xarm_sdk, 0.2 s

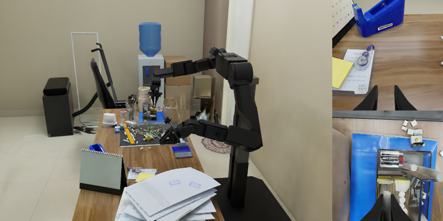R 437 -364 105, 8 37 -93, 100 2 9, 8. L 434 326 135, 86 -3 -50, -3 -100 1, 20. Camera 533 1733 824, -8 -94 -34, -100 9 0
right.set_servo_cartesian([437.4, -364.0, 105.1, 174.2, -21.5, 93.6])
right.set_gripper_position(72)
left.set_servo_cartesian([434.0, 326.1, 135.4, 179.0, -59.9, -0.7])
left.set_gripper_position(166)

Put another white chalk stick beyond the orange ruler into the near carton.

right.set_servo_cartesian([436.2, -371.1, 95.9, 174.3, -20.3, 93.2])
right.set_gripper_position(12)
left.set_servo_cartesian([434.1, 326.1, 135.4, 178.9, -59.8, -0.7])
left.set_gripper_position(169)
